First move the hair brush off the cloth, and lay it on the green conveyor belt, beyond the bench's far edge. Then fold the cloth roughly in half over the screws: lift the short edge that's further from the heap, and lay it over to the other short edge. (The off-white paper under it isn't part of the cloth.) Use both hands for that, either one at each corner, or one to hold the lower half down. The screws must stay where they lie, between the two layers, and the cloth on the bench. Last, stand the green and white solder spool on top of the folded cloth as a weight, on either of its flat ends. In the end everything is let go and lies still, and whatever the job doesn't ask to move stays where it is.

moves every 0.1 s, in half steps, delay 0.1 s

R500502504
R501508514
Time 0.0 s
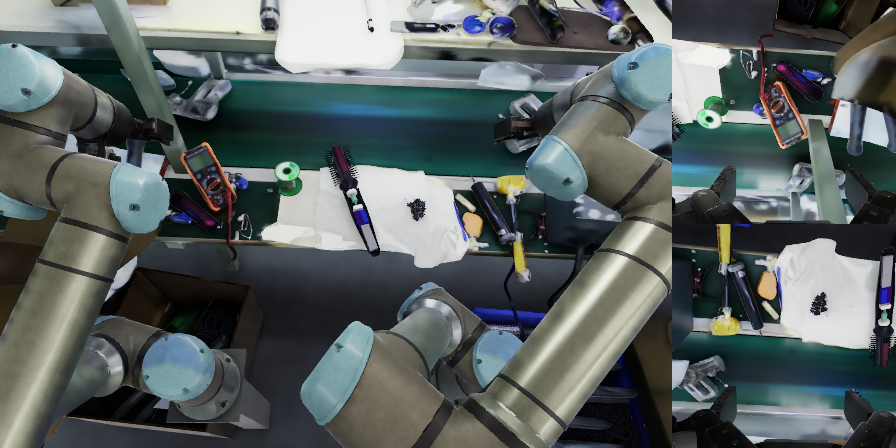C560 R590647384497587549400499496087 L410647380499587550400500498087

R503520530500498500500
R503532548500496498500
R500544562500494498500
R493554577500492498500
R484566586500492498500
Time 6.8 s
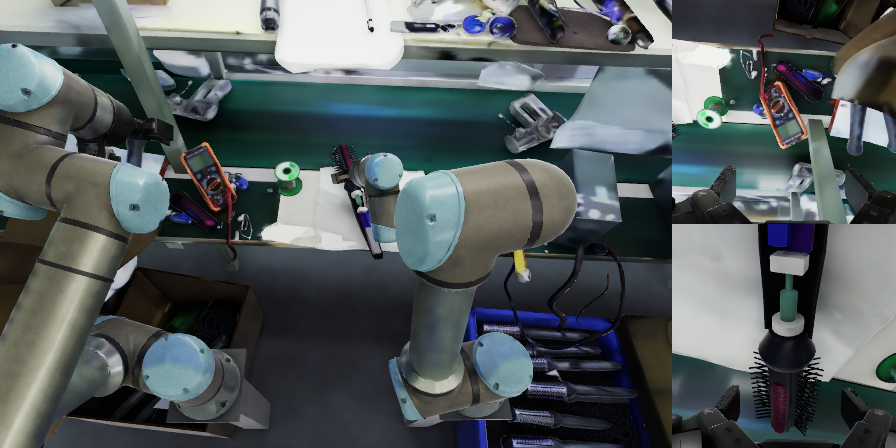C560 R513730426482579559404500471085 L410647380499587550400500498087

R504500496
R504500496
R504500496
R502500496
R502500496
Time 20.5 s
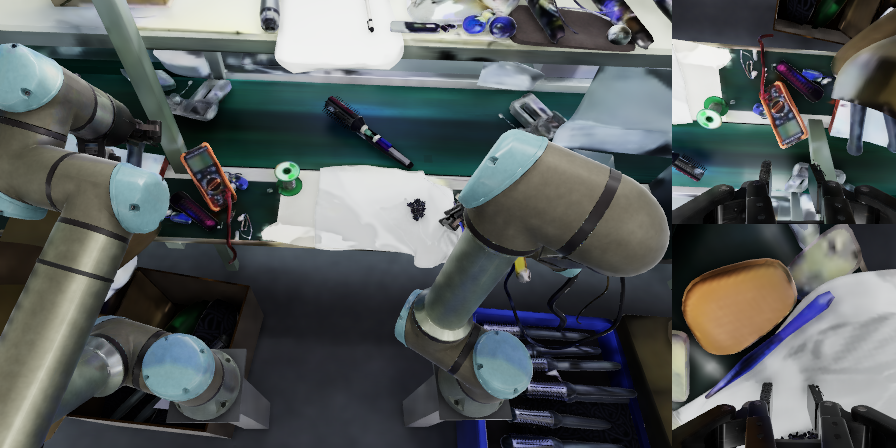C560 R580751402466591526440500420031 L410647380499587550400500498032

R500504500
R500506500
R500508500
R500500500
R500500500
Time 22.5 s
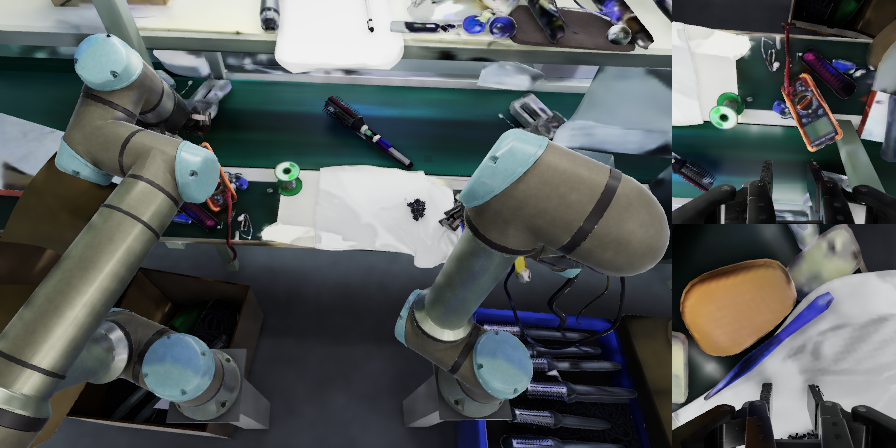C560 R580752402466591526440500420031 L428665401502590543400503499031

L684718599482502500500
L684734569482502500500
L674740537482502502500
L656732509482502504500
L631712487484502506500
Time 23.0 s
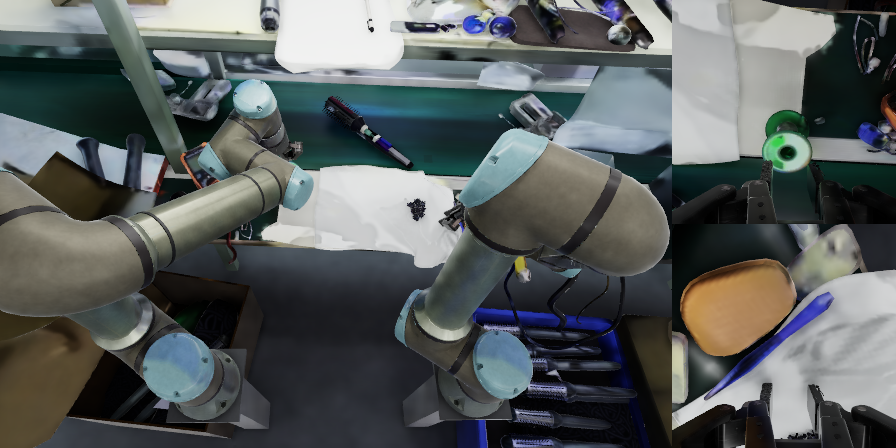C560 R580752402466591526440500420031 L468714419503595530400503501031

L604682474488502505500
L574640471492500503500
L542588478
L517538488
L504510496
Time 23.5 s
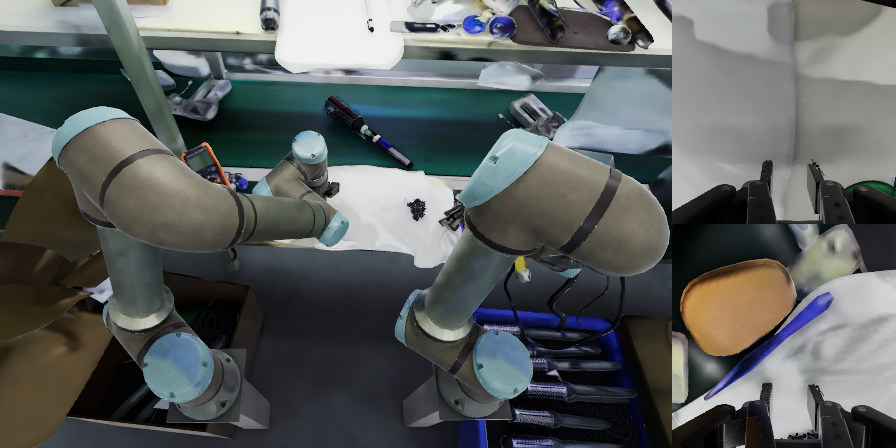C560 R580752402466591526440500420031 L487747415501597523400501501031

hold
hold
hold
R500502500
hold
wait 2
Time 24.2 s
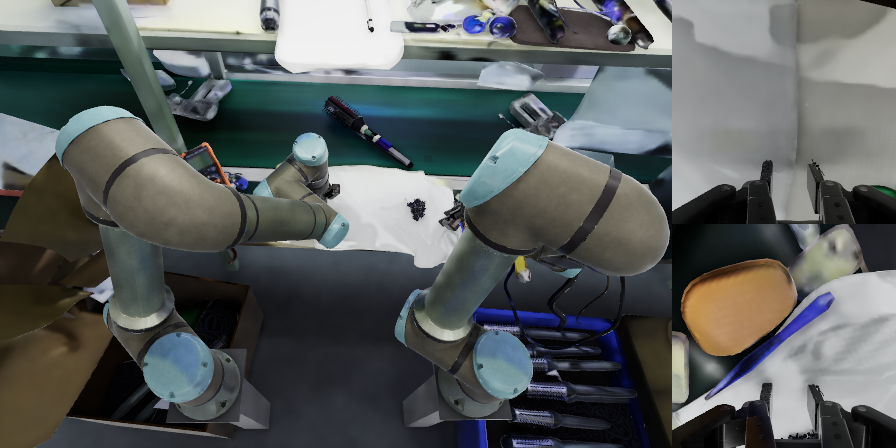C560 R580752402466591526440500420031 L487748414501597523400500501031

hold
hold
hold
hold
R500504500
R500504500
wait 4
L500502500
L500504500
L500506500
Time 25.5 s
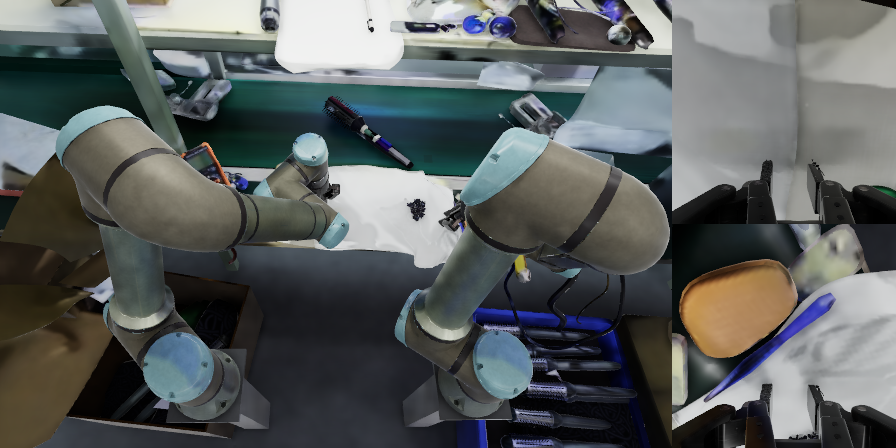C560 R580752402466591526440500420032 L487748414501597523400500501031

L500506500
L500506500
L500506500
hold
hold
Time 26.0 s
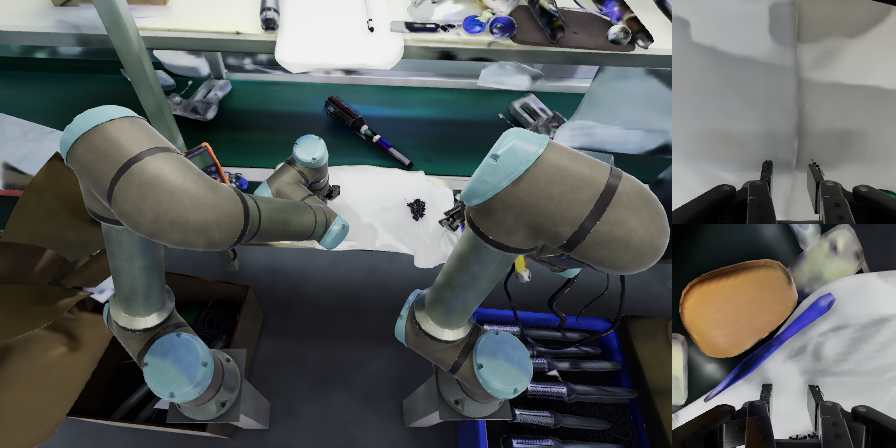C560 R580752402466591526440500420032 L487749414501597523400500501031

L500502500
L500504500
L500506500
L500506500
L500506500
L500506500
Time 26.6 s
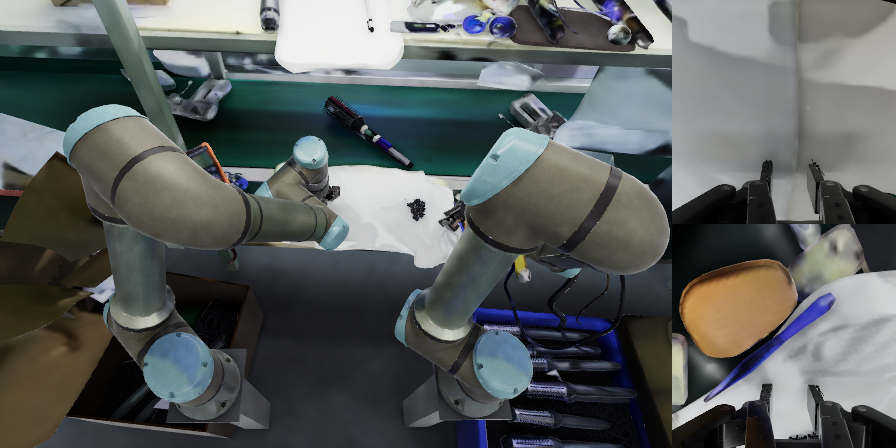C560 R580752402466591526440500420032 L487750414501597523400500501031

L500506500
L500506500
L500506500
L500504500
L500504500
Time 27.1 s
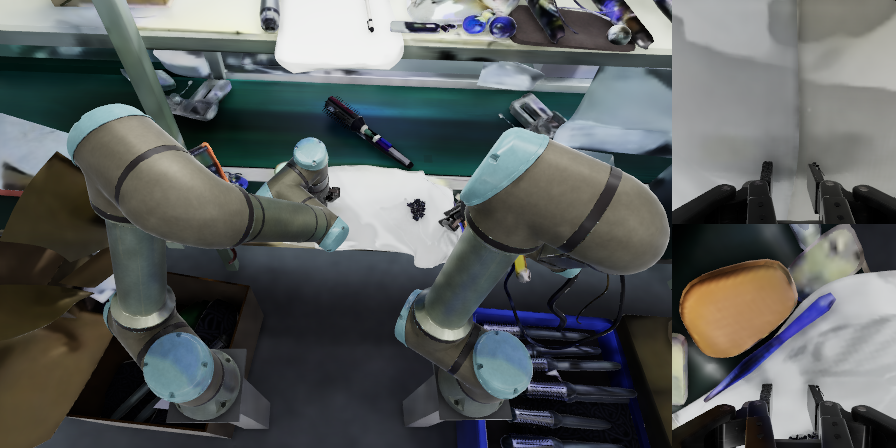C560 R580752402466591526440500420032 L487752414501597523400500501031

L500504500
L500506500
L500506500
L500500500
L500500500
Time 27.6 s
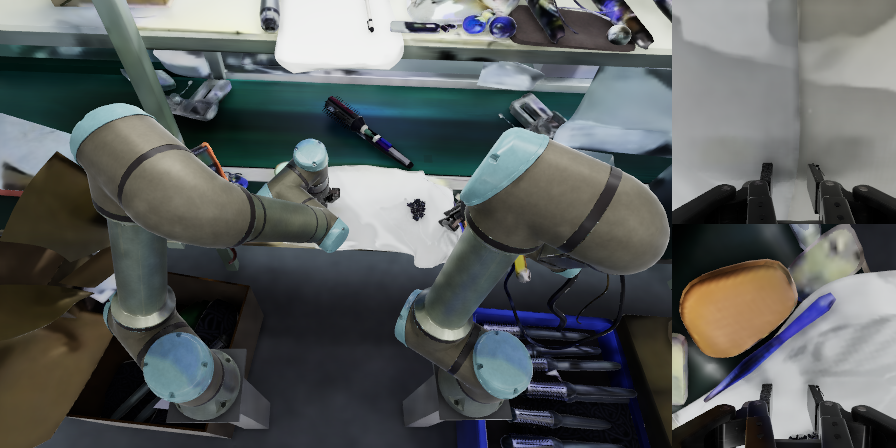C560 R580752402466591526440500420032 L487752414501597523400501501031

L500498500
hold
L500498500500500500469
L500498500500500500469
L500498500500500500470
L496502498500500500485
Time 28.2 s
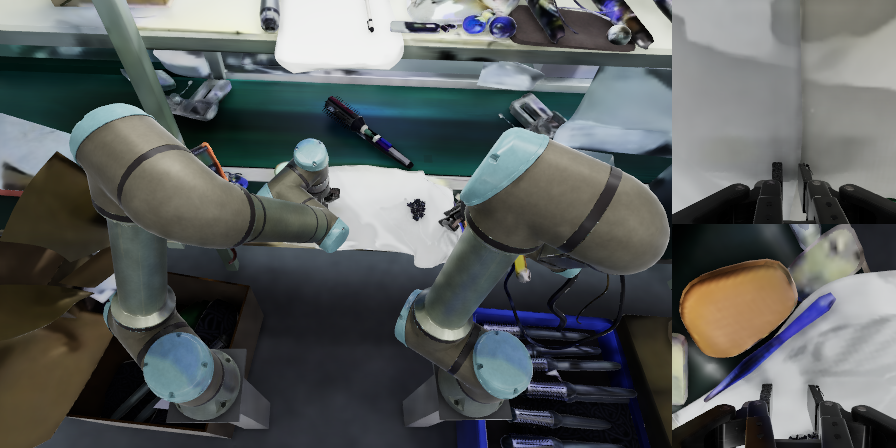C560 R580752402466590526440500420032 L488752414501597523400501501012

L493496495500500500491
L496500496500500500491
L496494496500500500491
hold
hold
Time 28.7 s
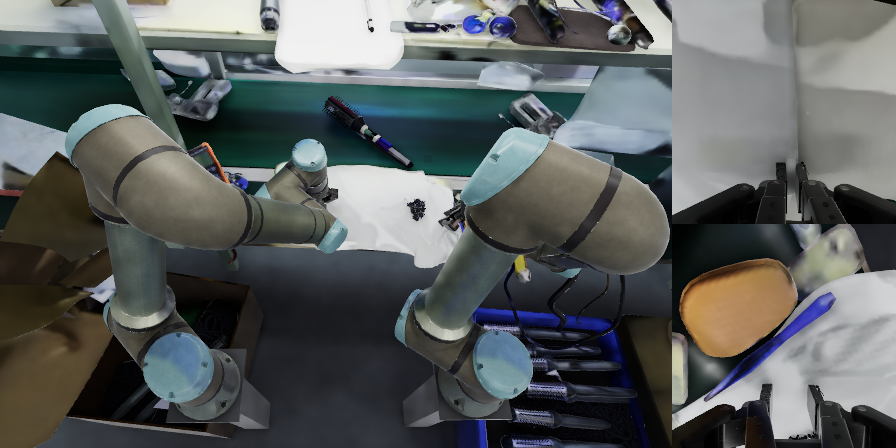C560 R580752402466590526440500420032 L487751414501597523400501501009

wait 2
L508452503
L523406506
L549374505
L569380503
L591396501
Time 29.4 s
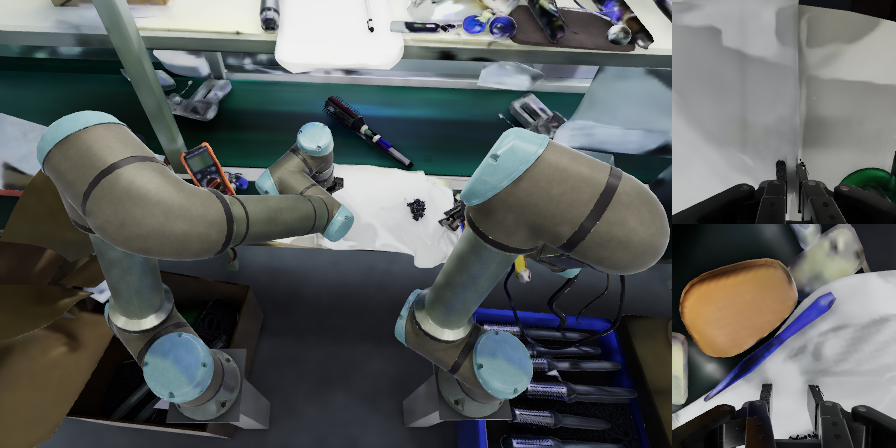C560 R580752402466590526440500420032 L492737414501597523400501501009

L605408502
L613420501
L612422499
L612424499
L614424499
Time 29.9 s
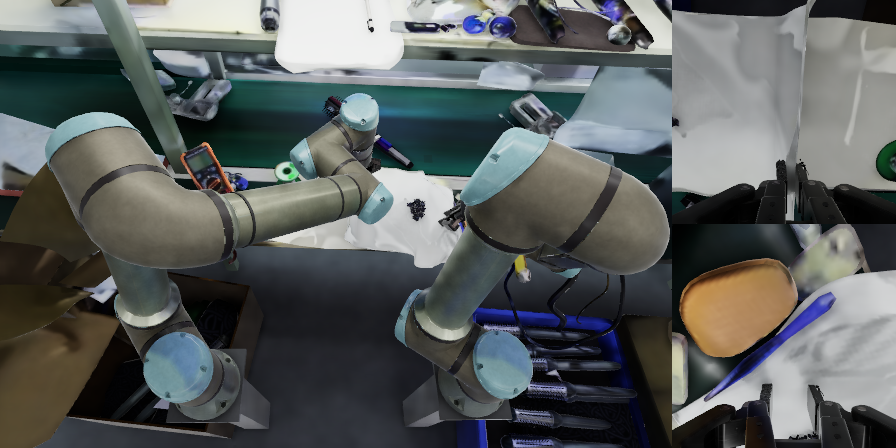C560 R580752402466590526440500420032 L516717414501597523400501501009

L614426499
L612426499
L570452499
L530478501
hold
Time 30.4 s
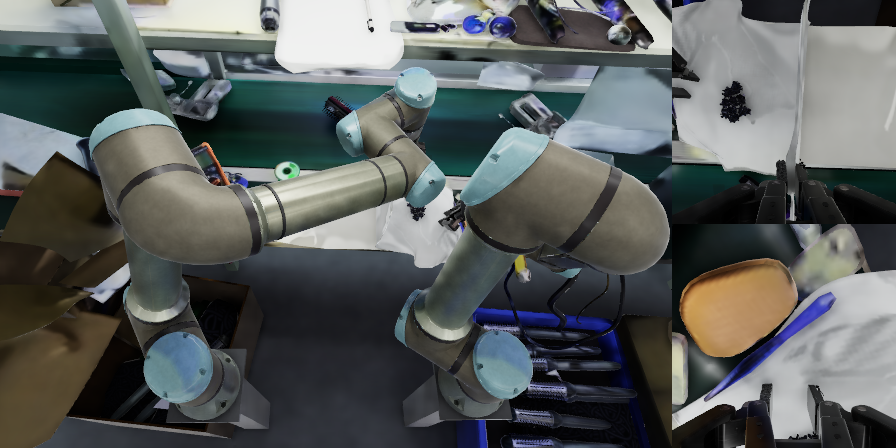C560 R580752402466590526440500420032 L538703413501597523400501501009

hold
hold
L512498503502500498492
L524498504501500494492
L535498505503500490492
